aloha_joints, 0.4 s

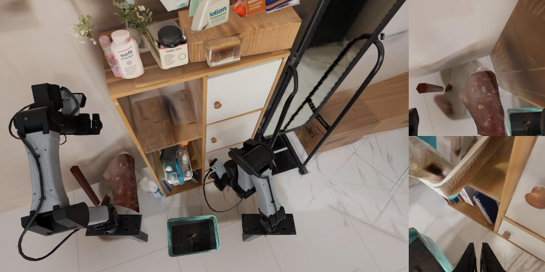R joints 34 126 16 65 -16 -9, 236 -93 471, 41 61 -68, 78 -62 -8, 7. L joints 13 77 99 -83 5 10, 280 359 864, 48 2 -88, 3 -100 0, 98. Camera -138 -42 1548, 48 -1 -88, -1 -100 1
[0.230, 1.350, 1.720, -1.447, 0.095, 0.178, 1.00, 0.595, 2.197, 0.287, 1.130, -0.283, -0.154, 0.07]

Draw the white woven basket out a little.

[0.230, 1.350, 1.720, -1.447, 0.095, 0.178, 1.00, 0.759, 2.450, 0.383, 1.385, -0.189, 0.020, 0.04]
